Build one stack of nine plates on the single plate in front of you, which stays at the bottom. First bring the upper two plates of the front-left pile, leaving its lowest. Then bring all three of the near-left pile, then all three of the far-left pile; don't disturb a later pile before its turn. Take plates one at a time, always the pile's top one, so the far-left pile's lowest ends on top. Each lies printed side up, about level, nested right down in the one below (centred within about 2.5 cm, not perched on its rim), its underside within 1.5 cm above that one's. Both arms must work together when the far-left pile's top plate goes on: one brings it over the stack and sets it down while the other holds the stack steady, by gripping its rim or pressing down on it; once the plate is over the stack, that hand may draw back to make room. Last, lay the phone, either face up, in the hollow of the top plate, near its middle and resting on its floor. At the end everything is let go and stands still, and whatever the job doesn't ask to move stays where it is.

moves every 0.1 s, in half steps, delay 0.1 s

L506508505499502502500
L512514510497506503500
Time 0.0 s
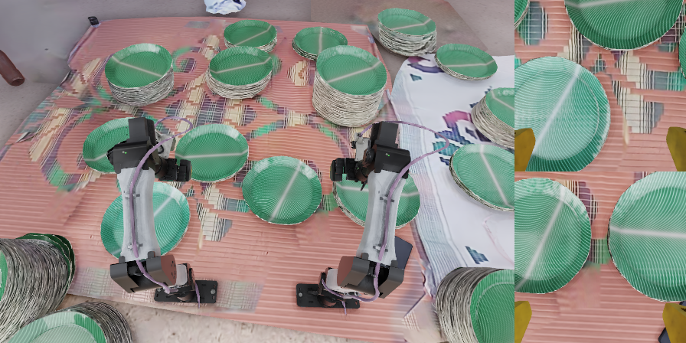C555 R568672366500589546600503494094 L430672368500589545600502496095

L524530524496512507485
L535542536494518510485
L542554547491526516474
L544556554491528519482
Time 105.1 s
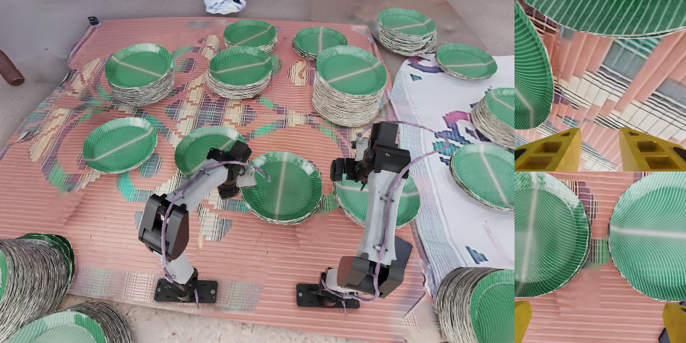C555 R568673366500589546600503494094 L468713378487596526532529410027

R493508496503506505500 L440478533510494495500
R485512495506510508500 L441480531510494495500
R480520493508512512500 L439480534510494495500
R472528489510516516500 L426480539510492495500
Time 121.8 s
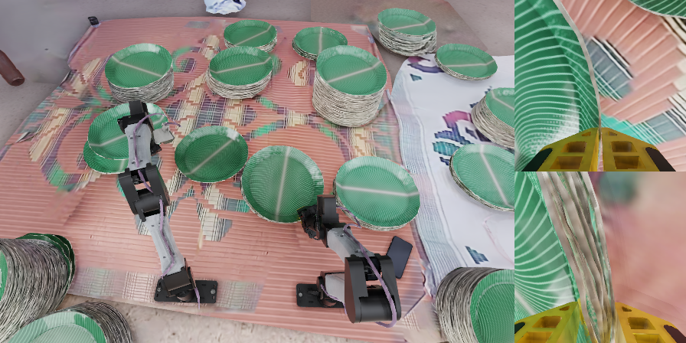C555 R537736363468575558534566433023 L394707417474592529559539429002

L586456456497492495498
L560472462497492495498
L558484460495492496498
L561490460494490498498
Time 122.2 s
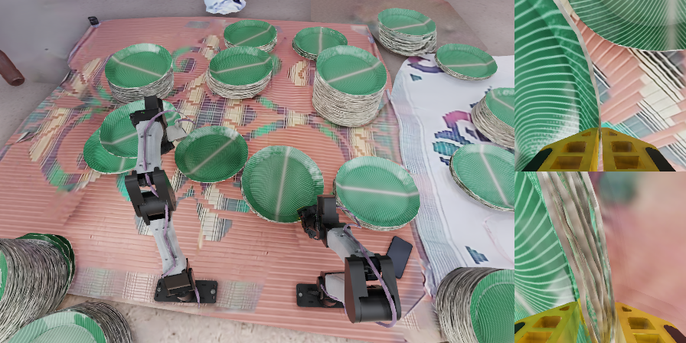C555 R537736363468575558534566433023 L407701414476592530558538428002

L573490455496490499498
L560486467498492499498
L557486462500496500498
L555488458500500500498
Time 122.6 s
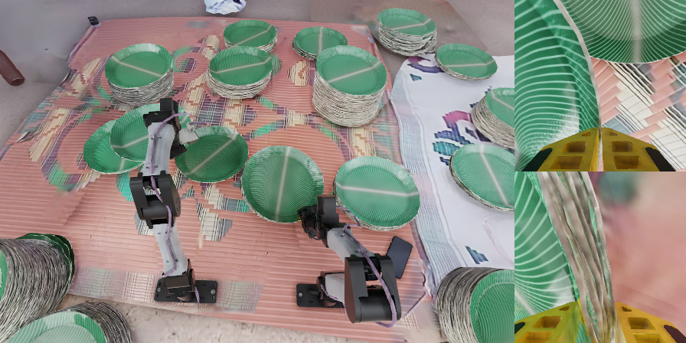C555 R537736363468575558534566433023 L419700410477593528558536427002

L564494447500502500498
L550490467
L549488465504510498498
L547490458506516500498
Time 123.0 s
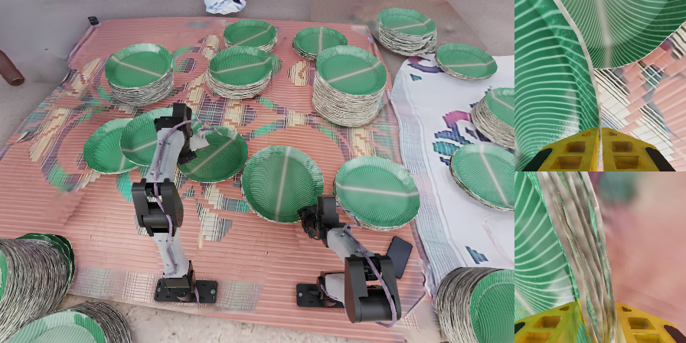C555 R537736363468575558534566433023 L429699403478593529554536424002

L553496445503522500498
L564492442503532500498
L567488447504538498498
L549494458503532500498
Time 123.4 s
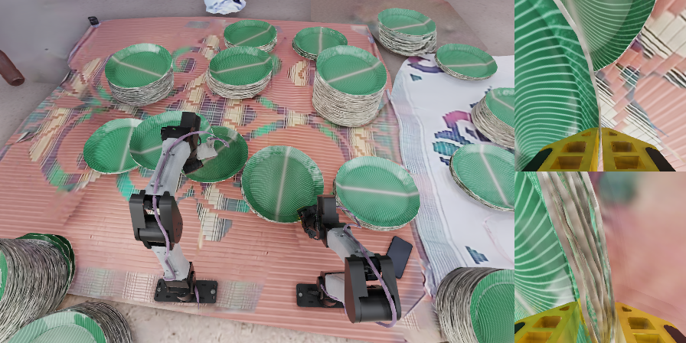C555 R537736363468575558534566433023 L437699394481593531545536419002

L551496457501536498498
L555500455501542498498
L561500447500550497498
L564498447501554496498
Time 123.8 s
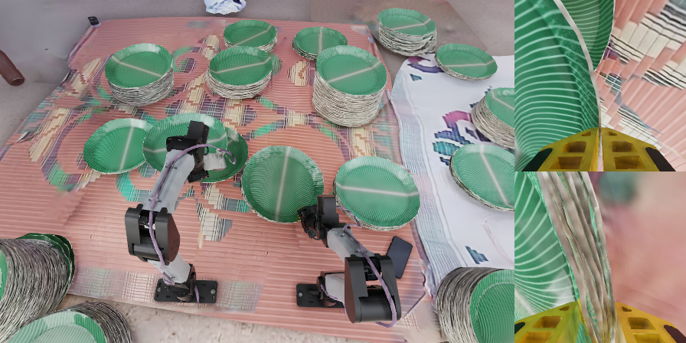C555 R537736363468575558534566433023 L445699386486593535529537412002

L561496455501554496498
L559500459500554497498
L561502463500554497498
L561502466500556497498
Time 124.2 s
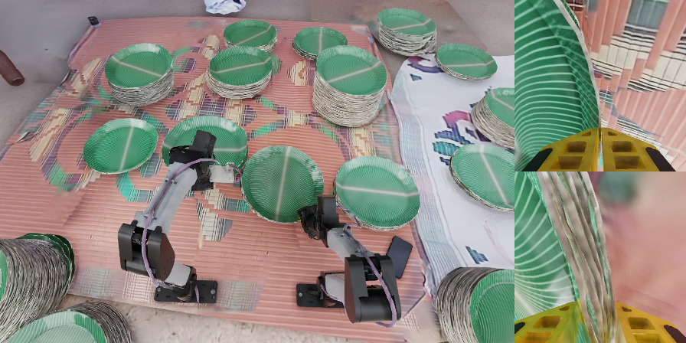C555 R537736363468575558534566433023 L455698377498593538501538407002

L563502470498556496498
L563500473498556496498
L569502475498556496498
L572504475498556496498
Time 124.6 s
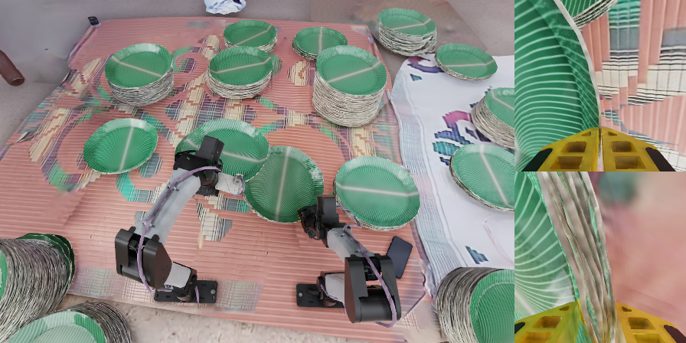C555 R537736363468575558534566433023 L462698374507593537479538410002

L581502477498556496498
L586502480498556496498
L592502482497552495498
L591502489497546495498
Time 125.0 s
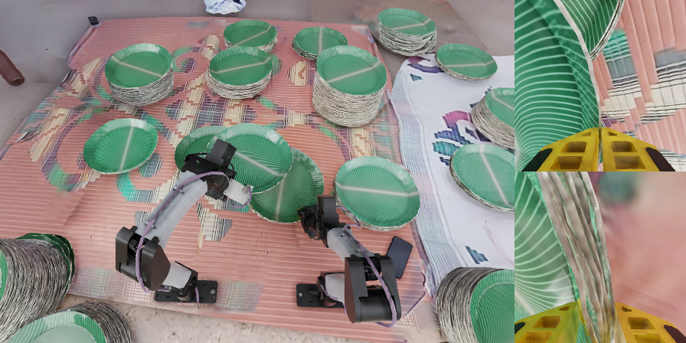C555 R537736363468575558534566433023 L475698369518593533452538421002

L581500496497538495498
L569498497497526495498
L558496494497516495498
L551498494497510495498
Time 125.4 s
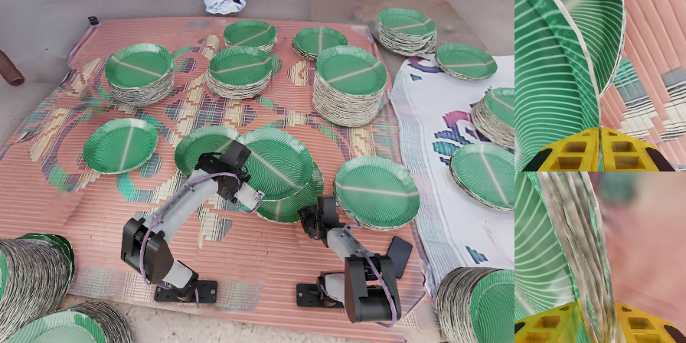C555 R537736363468575558534566433023 L485699368522593530441538428002

L544498495497508495498
L534500498497504495498
L530500499
L530498499
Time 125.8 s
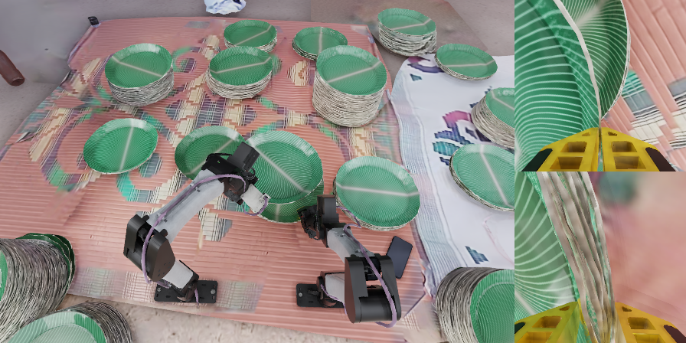C555 R537736363468575558534566433023 L490698367525592529437538432002

L530500499
L530500499497496497498
L524500500497496497498
L519500503497494497498
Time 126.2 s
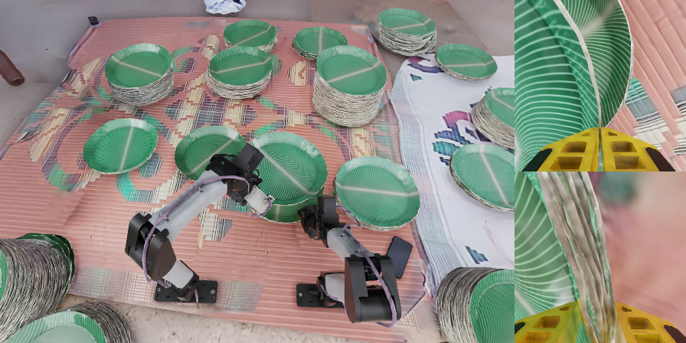C555 R537736363468575558534566433023 L494698365526592529437538433002

L512500508497494497498
L509500508
L509500508
L508500507
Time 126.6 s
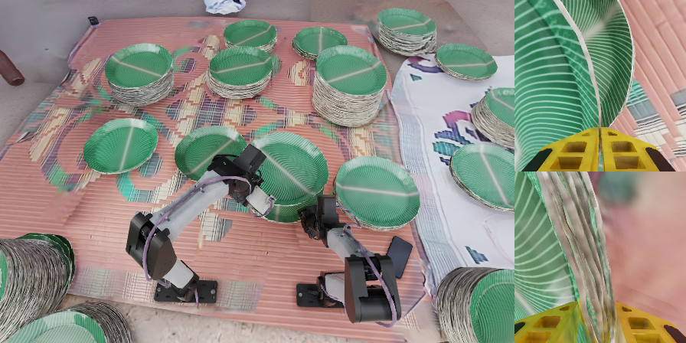C555 R537736363468575558534566433023 L494698365526592529437538432002

L508500507
L506500505
L504500501
hold
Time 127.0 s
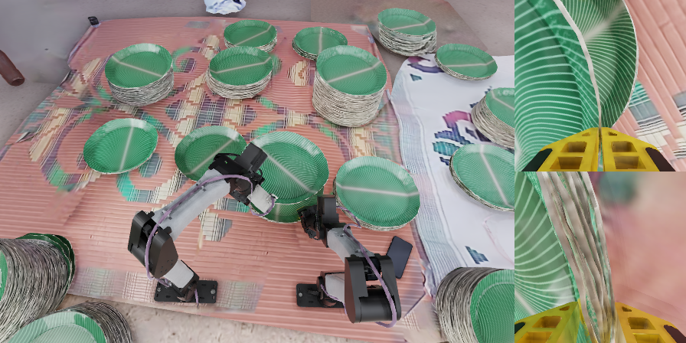C555 R537736363468575558534566433023 L495698366526592529439538431002

hold
hold
hold
R500498503503500500523
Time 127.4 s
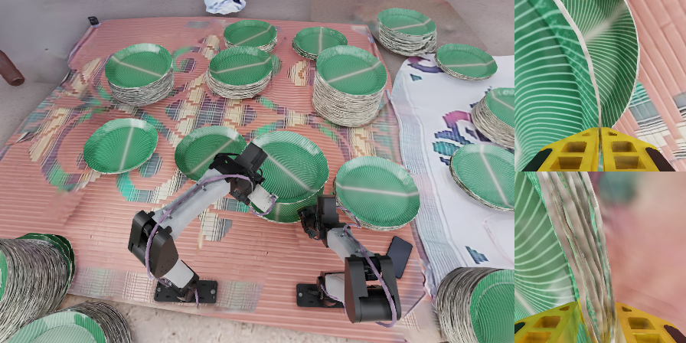C555 R537736363468575558534566433023 L495698367526592529439538431002

R499498504503500500523
R496494507501500498533
R495490512500500500521
R494488513500500500517
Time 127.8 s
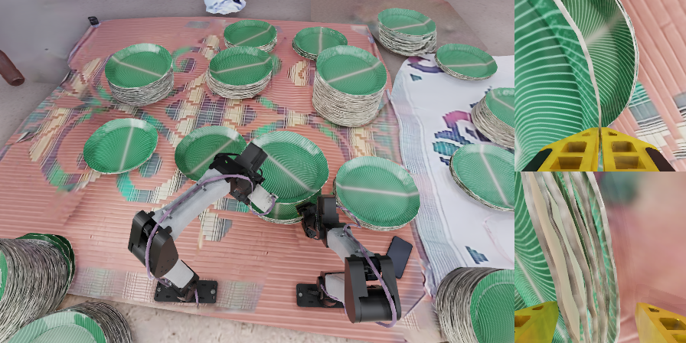C555 R537736364469575558534566433065 L495698367526592529439538431002

R493486515501500498507
R500474500
R509466484
R521450463
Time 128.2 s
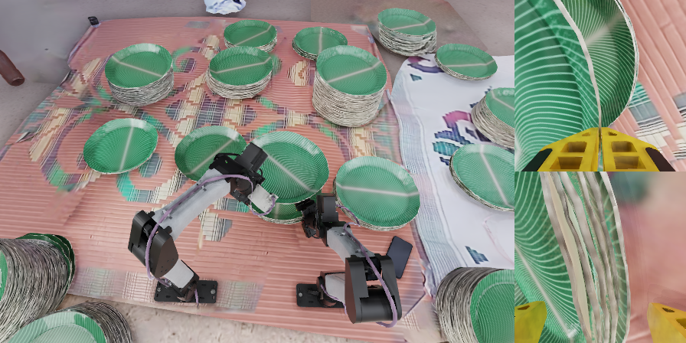C555 R537734364468575558534566433072 L495698366526592528439538431002

R530444447
R527456444
R523470430492492501482 L500510500
R524480420489490501482 L500520500
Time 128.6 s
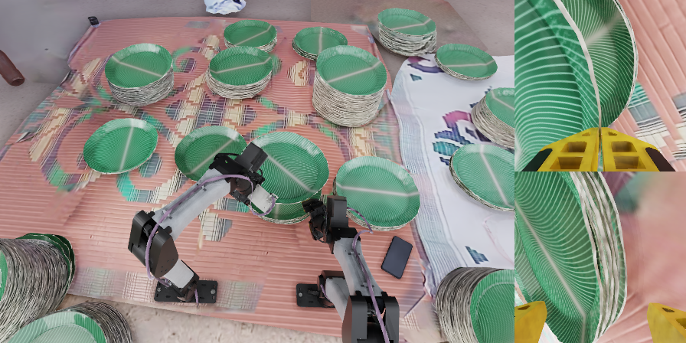C555 R542725359471572563532569435068 L495698366526592528439538431002

R522482423490490499490 L500526500
R513480430492488501485 L500552500
R508482433492486501485 L500570500503500497498
R501488450493486502492 L502580501504500495498
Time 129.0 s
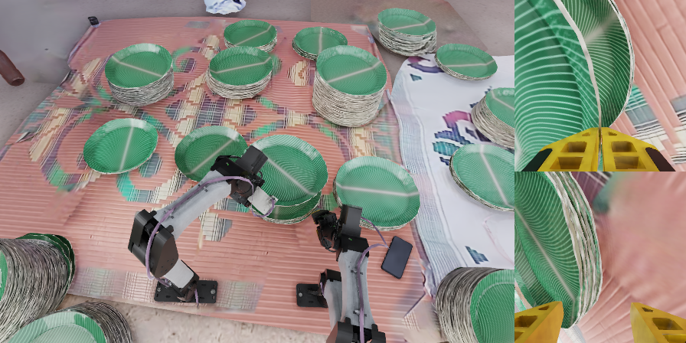C555 R549722348473574561531567433040 L494705365524593526438536430002

R492492467496486502500 L503570505508500494498
R483494483497484503500 L509544511512500489498
R487492491499488502500 L511532515512500489498
R490490496500492503500 L509524514511500491498
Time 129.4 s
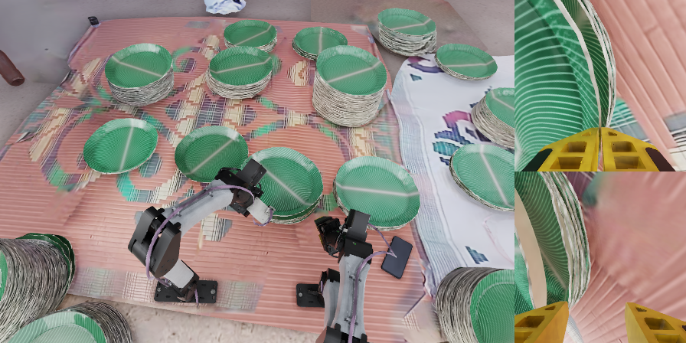C555 R549721344471575560533567433040 L494717364524594525438535429002

R493490499502494501500 L508522512509500492498
R494490500 L506522508508500494498
R497494500 L503516505507500495498
L502516504505500497498
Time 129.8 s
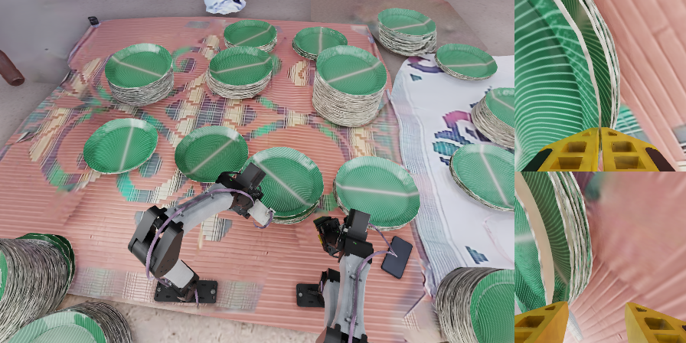C555 R548720344469574559534567434040 L495720365526592528439538431002

L502516504
L500518503
L499522502
L499524502
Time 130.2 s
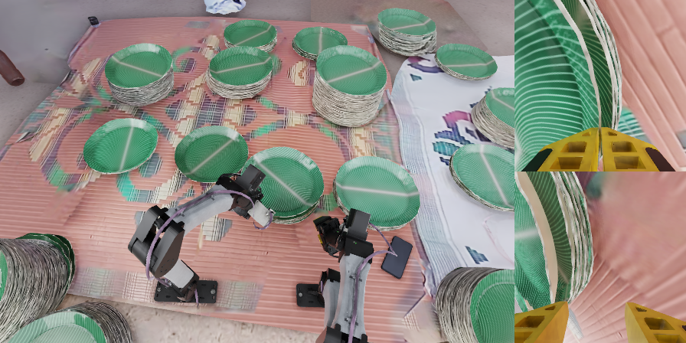C555 R547720344468574559534567434040 L495722366527592529439540431002

L497522500
L497518500
L497516500
L498514499
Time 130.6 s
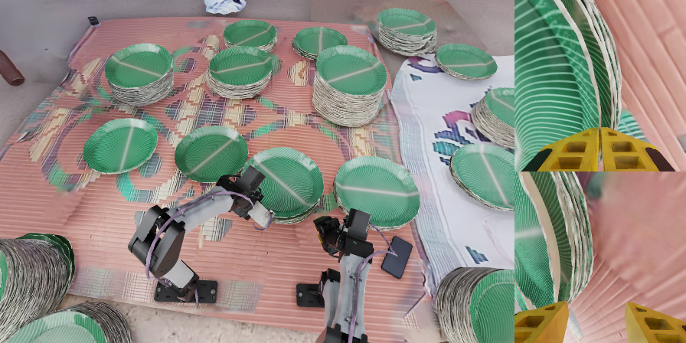C555 R547720344468574559534567434040 L495723366528591530440541431002

L497514497
L497512497
L499506502
hold
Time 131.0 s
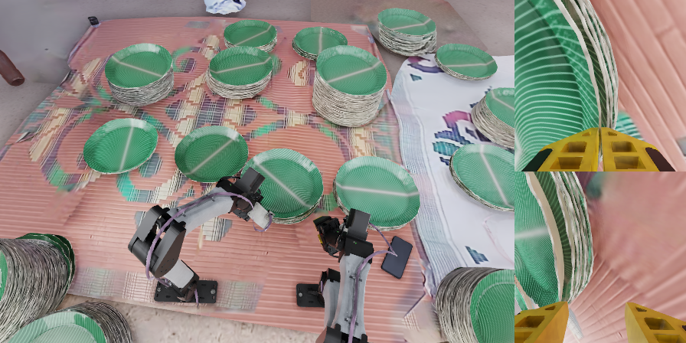C555 R547720344468574559534567434040 L495724365528592529440540431002

hold
hold
hold
hold
R512492505500500494500 L497500500500500500526
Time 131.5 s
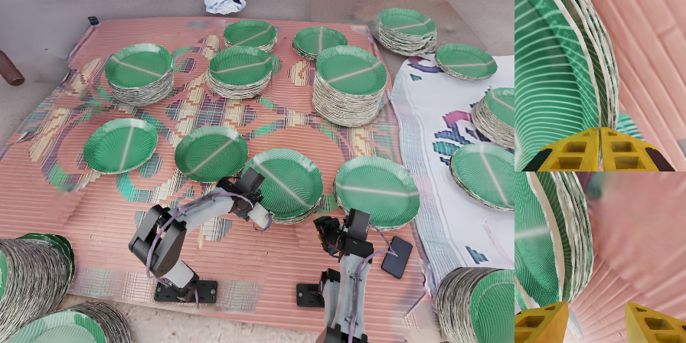C555 R547720344468574559534567434040 L495724366528591529440540431002

R523484507501500490500 L500500500500500500526
R545470512501498480500 L497498500500498500518
R561462516501496472500
R572462512497492463500 L494488495
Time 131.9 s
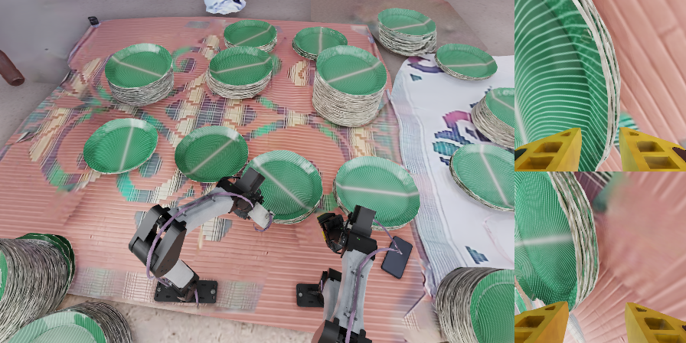C555 R554715347474575561537566435040 L495724366528591530440541431027

R576464507493490459500 L491478492
R567476500492490461500 L489472491
R570488489489488461500 L488448490500496500500
R577496482486486458500 L489424491501492498500
